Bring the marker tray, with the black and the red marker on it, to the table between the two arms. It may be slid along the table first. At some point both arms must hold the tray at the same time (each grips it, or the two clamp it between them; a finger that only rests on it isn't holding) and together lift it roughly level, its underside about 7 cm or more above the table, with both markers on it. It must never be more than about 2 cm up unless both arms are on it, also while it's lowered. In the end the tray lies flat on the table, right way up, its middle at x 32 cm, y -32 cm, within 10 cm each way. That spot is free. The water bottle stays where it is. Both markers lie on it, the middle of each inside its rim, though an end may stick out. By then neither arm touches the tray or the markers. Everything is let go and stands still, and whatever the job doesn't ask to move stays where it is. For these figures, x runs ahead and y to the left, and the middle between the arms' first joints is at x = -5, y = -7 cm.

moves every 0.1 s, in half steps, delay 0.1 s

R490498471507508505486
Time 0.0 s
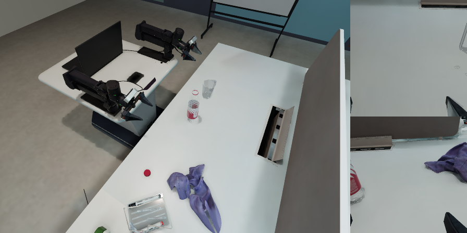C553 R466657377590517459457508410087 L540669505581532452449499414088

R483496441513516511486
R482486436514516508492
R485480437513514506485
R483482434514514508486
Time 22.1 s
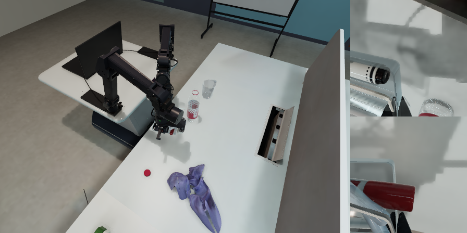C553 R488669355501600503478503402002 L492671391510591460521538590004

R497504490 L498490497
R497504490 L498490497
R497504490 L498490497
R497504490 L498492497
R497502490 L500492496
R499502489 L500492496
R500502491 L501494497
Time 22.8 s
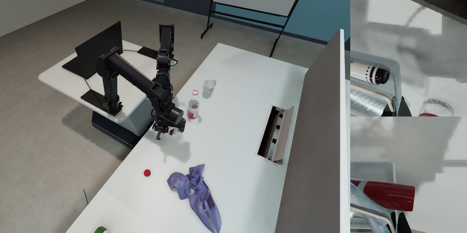C553 R488670355501600503478503402003 L491671391509591460521538590004

R501502493 L501496497
R499502494
R499500494
R500500496
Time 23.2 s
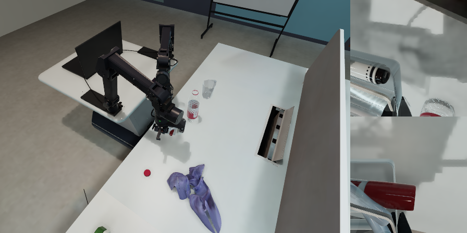C553 R488670355501600502478502402003 L491670391509591459521539590005

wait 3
R501518497 L501518502
R501536497 L500538500
R502558499 L501558502
R502562499 L501562502
R504546500 L504546502
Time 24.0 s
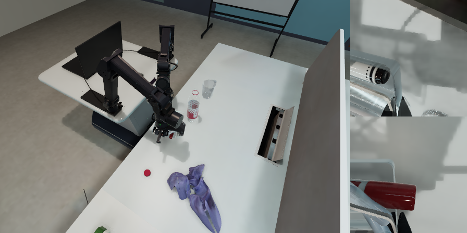C553 R487678354499600501478501402003 L491678390509591458521539590005

R504536500 L504538502
R504534500 L505536502
R504534500 L504536502
R504526500 L504532502
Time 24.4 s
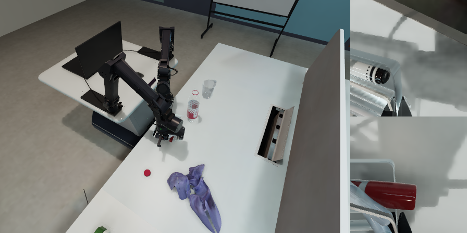C553 R487685354499600501478501402003 L491685390509590458520540589005

R504520500 L503530501
R503518501 L504528502
R503516501 L502526503
R501516502 L502526503
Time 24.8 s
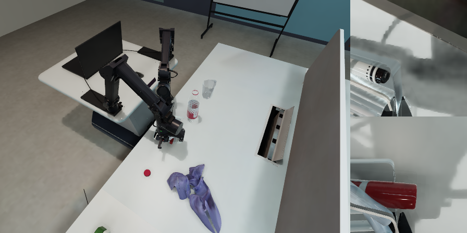C553 R488689354500600501478500402003 L491688390509590458520540589005

R501510502 L502520503
R503510501 L502520503
R502512503 L502522503
R502510503 L502520503
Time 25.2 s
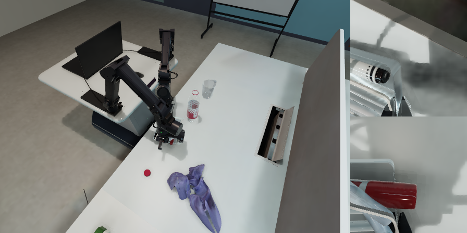C553 R488692354500600500478500402003 L491690390509590457520540589005

R502504503 L502516503
L502512503
L501512506
L501512506
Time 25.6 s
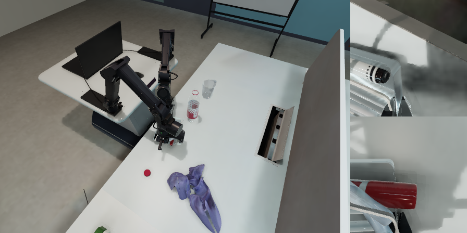C553 R488692354500600500478500402003 L491691390509590458520540589005

R502500503 L501512506
R500498504 L501510506
R500498504 L501508506
R500498504 L501508506
R500498504 L500506504
R500500504 L500506504
R500500504 L500504504
R502498503 L501504502
